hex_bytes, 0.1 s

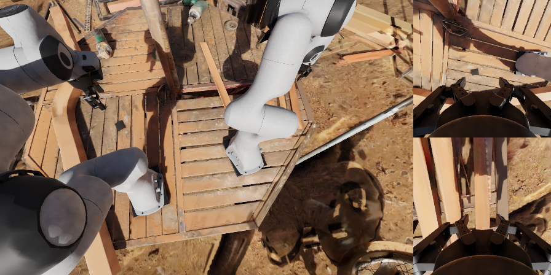R 552 834 718, -2 100 -1, 100 1 -5, 70. L -430 558 378, 1 100 -3, 36 -3 -93, 85. Camera 864, 0 94 35, 100 0 0

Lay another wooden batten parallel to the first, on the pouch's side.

7DF7EB80D8008008002DC800800800800800800000
